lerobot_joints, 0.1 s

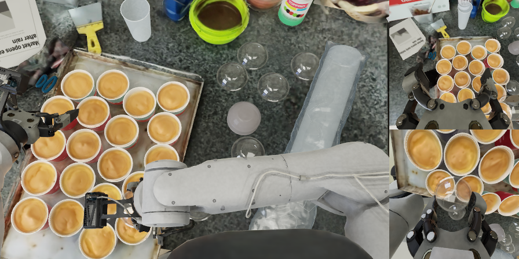R joints -3 -90 -1 -98 -11 7 73, 250 170 117, -2 34 -94, 100 4 -1, 75. L joints 79 -52 -111 -124 37 -5 -77, 456 350 239, 77 -21 -60, -26 -96 -1, 121. Camera 190 41 916, 29 0 -96, 0 -100 0
{"right_j1.pos": -2.6, "right_j2.pos": -89.7, "right_j3.pos": -0.5, "right_j4.pos": -98.4, "right_j5.pos": -11.2, "right_j6.pos": 6.8, "right_j7.pos": 73.2, "right_grip.pos": 62, "left_j1.pos": 79.5, "left_j2.pos": -51.9, "left_j3.pos": -111.0, "left_j4.pos": -124.4, "left_j5.pos": 36.6, "left_j6.pos": -5.2, "left_j7.pos": -77.1, "left_grip.pos": 100}

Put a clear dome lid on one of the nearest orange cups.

{"right_j1.pos": -2.9, "right_j2.pos": -101.5, "right_j3.pos": -2.2, "right_j4.pos": -91.3, "right_j5.pos": -11.7, "right_j6.pos": 9.7, "right_j7.pos": 72.6, "right_grip.pos": 50, "left_j1.pos": 79.5, "left_j2.pos": -51.9, "left_j3.pos": -111.0, "left_j4.pos": -124.4, "left_j5.pos": 36.6, "left_j6.pos": -5.2, "left_j7.pos": -77.1, "left_grip.pos": 100}
